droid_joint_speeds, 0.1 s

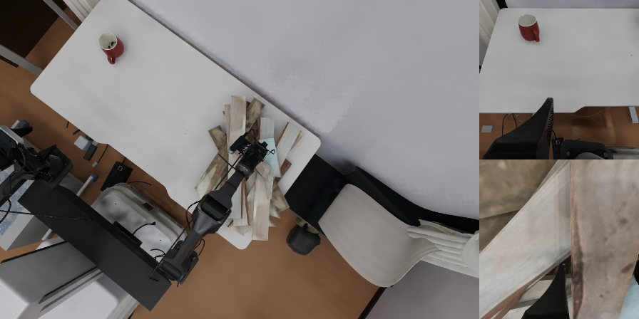R joints -1 143 -110 2 62 -83, 478 -297 111, -2 1 -100, 99 -13 -2, 72. L joints -5 0 -28 5 73 -8, 87 314 343, 73 -3 -68, 0 -100 5, 100. Camera 356 -325 1443, 7 5 -100, 59 -81 0

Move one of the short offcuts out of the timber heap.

[0.02, 0.00, 0.01, -0.04, -0.02, 0.04, 0.70, 0.00, 0.00, 0.00, 0.00, 0.00, 0.00, 0.00]
